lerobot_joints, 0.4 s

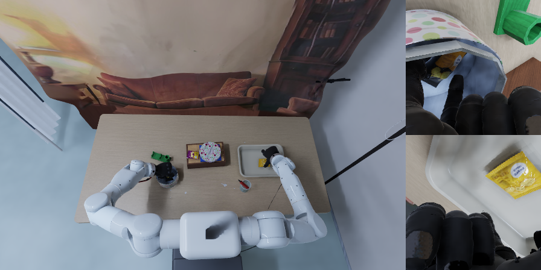R joints -89 -36 79 -92 -68 -16 25, 466 -425 76, -6 10 -99, -99 8 7, 80, tips -26 -100 197, -19 -201 203, -6 -136 119, 4 -134 105, 26 -135 103. L joints 39 -29 -5 -80 95 -27 38, 407 237 29, -11 3 -99, 30 -95 -6, 47, tips 5 124 196, 13 182 194, -2 143 106, 14 142 90, 39 133 86. Camera -103 27 1410, 50 -2 -87, -4 -100 0
{"right_j1.pos": -88.8, "right_j2.pos": -35.9, "right_j3.pos": 78.8, "right_j4.pos": -91.7, "right_j5.pos": -68.4, "right_j6.pos": -16.3, "right_j7.pos": 25.4, "right_grip.pos": 89, "right_thumb_x.pos": -25.5, "right_thumb_y.pos": -100.2, "right_thumb_z.pos": 197.2, "right_index_x.pos": -18.5, "right_index_y.pos": -201.3, "right_index_z.pos": 202.9, "right_middle_x.pos": -5.6, "right_middle_y.pos": -135.5, "right_middle_z.pos": 118.7, "right_ring_x.pos": 4.1, "right_ring_y.pos": -134.5, "right_ring_z.pos": 104.9, "right_little_x.pos": 25.6, "right_little_y.pos": -135.2, "right_little_z.pos": 102.7, "left_j1.pos": 39.0, "left_j2.pos": -28.8, "left_j3.pos": -5.0, "left_j4.pos": -80.3, "left_j5.pos": 95.1, "left_j6.pos": -26.9, "left_j7.pos": 37.6, "left_grip.pos": 49, "left_thumb_x.pos": 5.4, "left_thumb_y.pos": 123.5, "left_thumb_z.pos": 196.3, "left_index_x.pos": 12.9, "left_index_y.pos": 182.5, "left_index_z.pos": 193.9, "left_middle_x.pos": -1.5, "left_middle_y.pos": 142.6, "left_middle_z.pos": 105.9, "left_ring_x.pos": 14.1, "left_ring_y.pos": 142.4, "left_ring_z.pos": 90.0, "left_little_x.pos": 39.4, "left_little_y.pos": 133.2, "left_little_z.pos": 85.9}

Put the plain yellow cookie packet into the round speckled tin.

{"right_j1.pos": -88.8, "right_j2.pos": -35.9, "right_j3.pos": 78.8, "right_j4.pos": -91.7, "right_j5.pos": -68.4, "right_j6.pos": -16.3, "right_j7.pos": 25.4, "right_grip.pos": 89, "right_thumb_x.pos": -25.6, "right_thumb_y.pos": -100.1, "right_thumb_z.pos": 197.2, "right_index_x.pos": -18.6, "right_index_y.pos": -201.4, "right_index_z.pos": 202.9, "right_middle_x.pos": -5.6, "right_middle_y.pos": -135.5, "right_middle_z.pos": 118.7, "right_ring_x.pos": 4.1, "right_ring_y.pos": -134.5, "right_ring_z.pos": 104.9, "right_little_x.pos": 25.6, "right_little_y.pos": -135.2, "right_little_z.pos": 102.7, "left_j1.pos": 35.6, "left_j2.pos": -23.5, "left_j3.pos": -7.3, "left_j4.pos": -88.2, "left_j5.pos": 92.3, "left_j6.pos": -32.0, "left_j7.pos": 34.9, "left_grip.pos": 51, "left_thumb_x.pos": 5.4, "left_thumb_y.pos": 123.5, "left_thumb_z.pos": 196.3, "left_index_x.pos": 12.9, "left_index_y.pos": 182.4, "left_index_z.pos": 193.9, "left_middle_x.pos": -1.6, "left_middle_y.pos": 142.6, "left_middle_z.pos": 105.8, "left_ring_x.pos": 14.1, "left_ring_y.pos": 142.4, "left_ring_z.pos": 90.0, "left_little_x.pos": 39.4, "left_little_y.pos": 133.2, "left_little_z.pos": 85.9}
